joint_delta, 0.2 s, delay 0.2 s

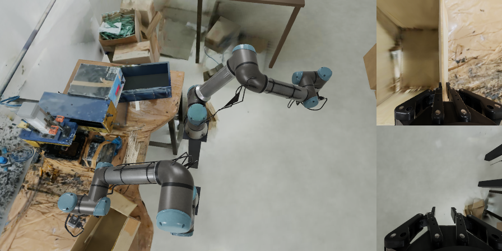R joints -80 -56 79 -112 -90 -92, -667 -478 101, 0 0 -100, 98 20 0, 45. L joints 93 -88 115 -117 -90 109, 455 391 140, 0 0 -100, 96 -26 0, 14. Camera -52 473 1449, 7 -45 -89, -99 -15 0

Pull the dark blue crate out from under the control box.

R500500500500500500499 L501500501501499500486
